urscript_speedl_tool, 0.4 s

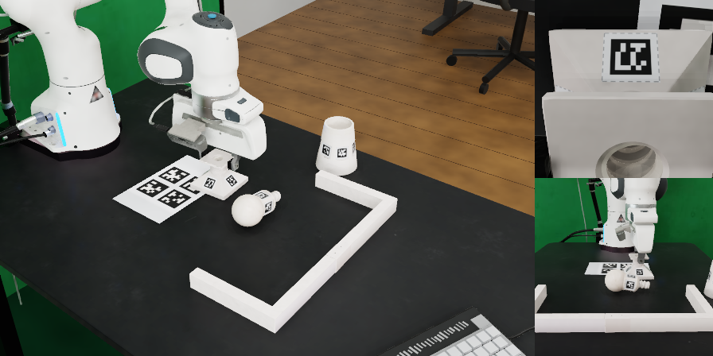R -97 680 1114, 0 100 0, -84 0 55, 54. Camera 740, 0 55 84, 100 0 0

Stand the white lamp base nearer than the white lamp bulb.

speedl(in_tool([-0.001, 0.000, -0.033, 0.00, 0.00, 0.00]), a=5)
rq_move(211)
